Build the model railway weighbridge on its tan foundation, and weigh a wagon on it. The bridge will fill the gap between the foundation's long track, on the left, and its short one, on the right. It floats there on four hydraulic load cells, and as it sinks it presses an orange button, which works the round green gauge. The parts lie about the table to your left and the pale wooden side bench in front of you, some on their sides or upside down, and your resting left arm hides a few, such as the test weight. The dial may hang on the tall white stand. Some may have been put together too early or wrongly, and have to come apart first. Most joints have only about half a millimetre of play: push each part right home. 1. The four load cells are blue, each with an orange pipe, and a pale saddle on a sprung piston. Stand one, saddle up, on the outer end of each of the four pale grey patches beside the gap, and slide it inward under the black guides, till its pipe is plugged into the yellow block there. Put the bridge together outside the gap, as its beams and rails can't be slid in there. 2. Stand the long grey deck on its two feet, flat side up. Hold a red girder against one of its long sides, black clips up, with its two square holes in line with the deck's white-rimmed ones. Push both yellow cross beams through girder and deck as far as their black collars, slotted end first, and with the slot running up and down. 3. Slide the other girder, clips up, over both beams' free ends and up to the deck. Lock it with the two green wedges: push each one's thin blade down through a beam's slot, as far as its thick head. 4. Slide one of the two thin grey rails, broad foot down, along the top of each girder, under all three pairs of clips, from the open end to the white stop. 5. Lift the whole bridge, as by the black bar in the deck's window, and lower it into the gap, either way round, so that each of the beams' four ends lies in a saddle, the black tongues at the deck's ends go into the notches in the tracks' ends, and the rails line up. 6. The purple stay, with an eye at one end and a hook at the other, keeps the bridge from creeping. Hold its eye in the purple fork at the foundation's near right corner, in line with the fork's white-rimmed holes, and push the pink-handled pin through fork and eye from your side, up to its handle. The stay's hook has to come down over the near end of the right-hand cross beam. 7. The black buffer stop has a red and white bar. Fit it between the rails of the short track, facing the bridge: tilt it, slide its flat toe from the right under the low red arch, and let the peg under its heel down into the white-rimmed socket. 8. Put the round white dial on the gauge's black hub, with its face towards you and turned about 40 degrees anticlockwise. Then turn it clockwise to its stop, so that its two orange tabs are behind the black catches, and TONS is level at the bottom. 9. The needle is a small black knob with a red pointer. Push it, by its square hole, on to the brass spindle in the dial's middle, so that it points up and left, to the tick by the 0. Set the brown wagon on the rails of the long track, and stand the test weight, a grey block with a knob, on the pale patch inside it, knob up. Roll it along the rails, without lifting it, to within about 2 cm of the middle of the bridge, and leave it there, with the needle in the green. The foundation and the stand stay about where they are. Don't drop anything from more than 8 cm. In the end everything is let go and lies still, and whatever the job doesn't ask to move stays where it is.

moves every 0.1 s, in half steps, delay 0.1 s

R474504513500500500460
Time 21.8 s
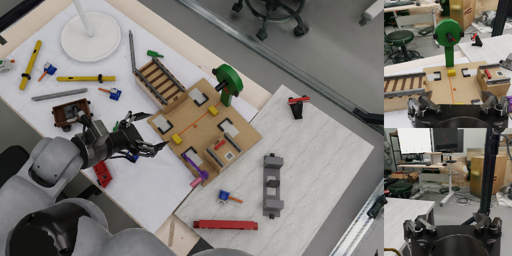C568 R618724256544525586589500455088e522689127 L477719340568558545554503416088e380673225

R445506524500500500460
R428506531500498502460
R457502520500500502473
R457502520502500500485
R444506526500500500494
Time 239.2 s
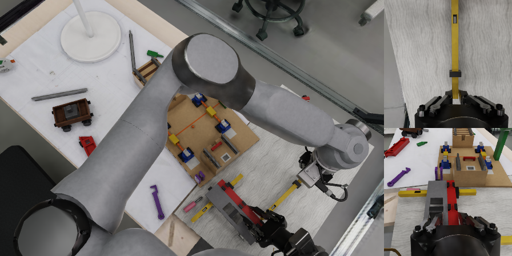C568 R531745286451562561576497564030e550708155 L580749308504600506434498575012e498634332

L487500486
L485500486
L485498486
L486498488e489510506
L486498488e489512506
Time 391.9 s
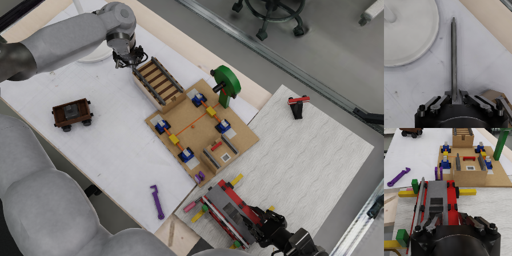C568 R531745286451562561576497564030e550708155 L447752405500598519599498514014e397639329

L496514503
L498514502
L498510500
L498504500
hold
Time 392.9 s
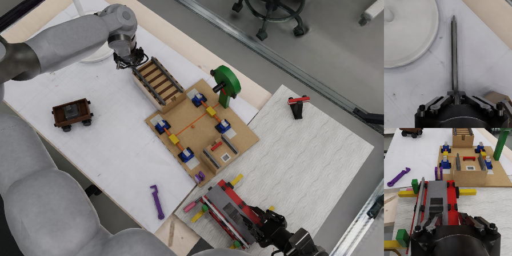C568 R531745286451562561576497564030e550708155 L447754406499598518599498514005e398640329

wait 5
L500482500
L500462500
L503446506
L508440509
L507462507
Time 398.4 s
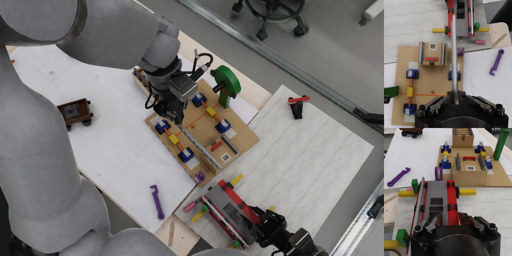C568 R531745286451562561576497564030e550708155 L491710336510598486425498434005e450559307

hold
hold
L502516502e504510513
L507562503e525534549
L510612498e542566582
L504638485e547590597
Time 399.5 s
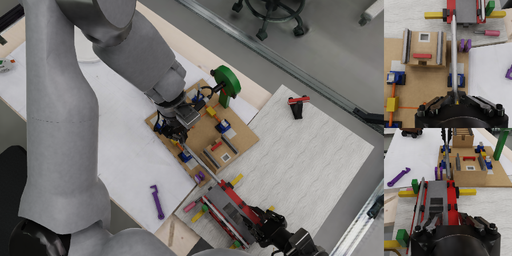C568 R531745286451562561576497564030e550708155 L493740333510598485425498434006e461579327

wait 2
L502502502
L504502501502500502496
L506504501
L508504499504500501496
L507502493
L509500484
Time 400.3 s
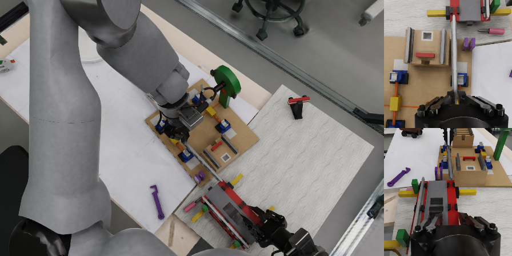C568 R531745286451562561576497564030e550708155 L494741334509599488425499433006e462579327

L506500489
L507500491
L507500491
L506500489
L508500488
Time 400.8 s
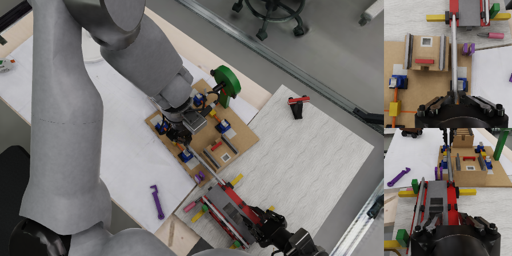C568 R531745286451562561576497564030e550708155 L496741332509599488425499434006e464579327

L508500488
L509500490
L505500493
L501500496
hold
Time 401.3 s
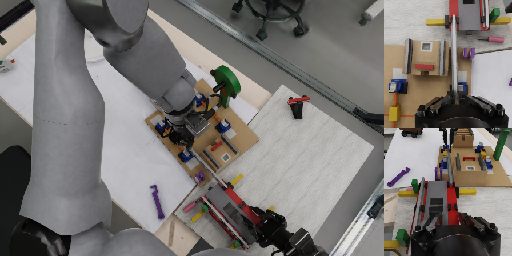C568 R531745286451562561576497564030e550708155 L497741330509599488425499434005e465579326

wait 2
L502500498
L502500498
L514500485
L524500474
L531500466
L529500467
L520500476
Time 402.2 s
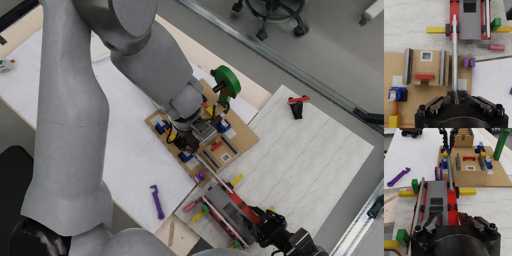C568 R531745286451562561576497564030e550708155 L501741326509599489426499433005e467579326

L520498476
L524498472e497506507
L526498471e493508507
L520498476
L515500481
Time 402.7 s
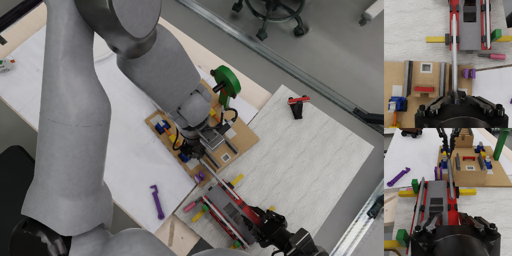C568 R531745285451562561576497564030e550708155 L505741322508599489426499433005e468579326

L515500481
L513498484
L512498486
L513498484e491506508
L517498481e490508510
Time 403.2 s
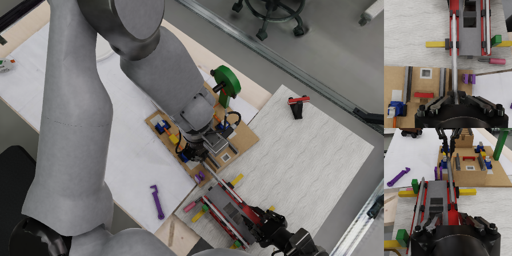C568 R531745286451562561576497564030e550708155 L507741320508599489426499433006e469580326

L515498483
L510498490
L505498493
L503500495
L503500495
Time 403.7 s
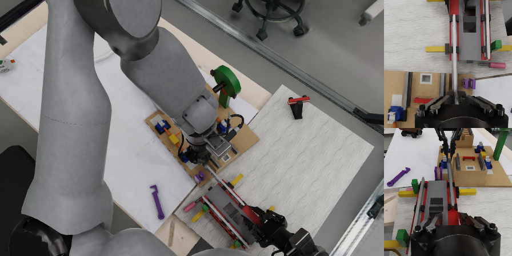C568 R531745286451562561576497564030e550708155 L508741318509599489425499433006e468580327

L503498495
L504498497
L504498497
L504500497
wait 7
L500500500
L504500497
L514500485
L524500474
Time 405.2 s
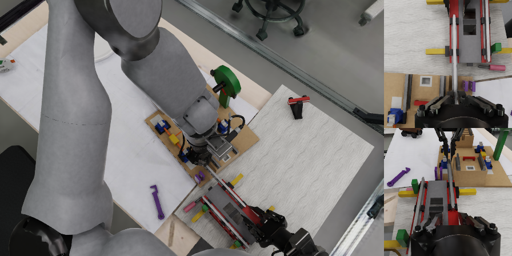C568 R531745286451562561576497564030e550708155 L510741316509599488426499433005e469581327

L527500469
L525500469e507512507
L525500469e504514510
L527500467
L515500481
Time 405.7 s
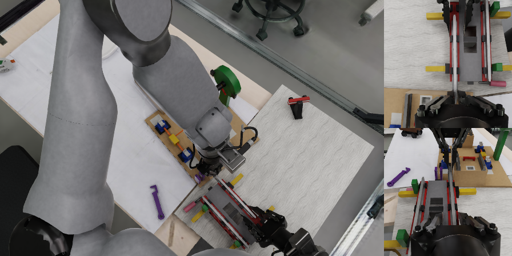C568 R531745286451562561576497564030e550708155 L516741309509599488426499433005e471583328

L514502485
L513502484e500514510
L515502483e496516513
L509500490
L507500493
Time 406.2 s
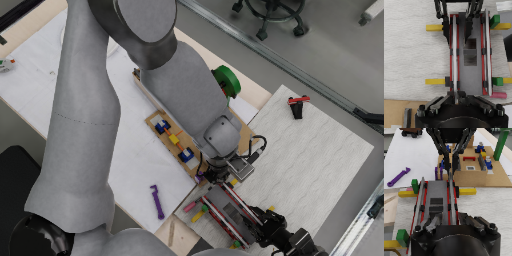C568 R531745286451562561576497564030e550708155 L520741304509599488425499434005e473585329

L507500495
L507500493
L507500495e494512511
L507500493e492514512
L509500490
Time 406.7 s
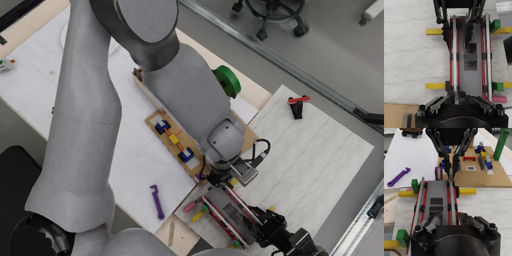C568 R531745286451562561576497564030e550708155 L522741302509599488425499433005e473586330

L505500495
L504500497
L504500497
L504500497
L504500497
L504500497
L504500497
L504500497
L504500497
L504500497
L504500497
L504500497
L504500497
L504500497
L504500497498502500514
L504500497498502500510
